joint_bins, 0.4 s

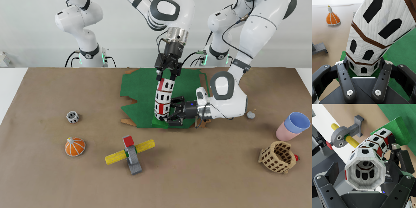R joints 30 8 28 -112 -62 114 -133, 475 29 228, 74 -26 -62, -35 63 -69, 88. L joints 20 33 -48 -111 -56 127 122, 540 22 104, -17 -89 -41, -98 19 1, 63. Camera 1045 -31 878, -58 3 -81, 2 100 2

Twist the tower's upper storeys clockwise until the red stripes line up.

128 128 128 128 128 128 128 255 128 128 128 128 128 128 128 69
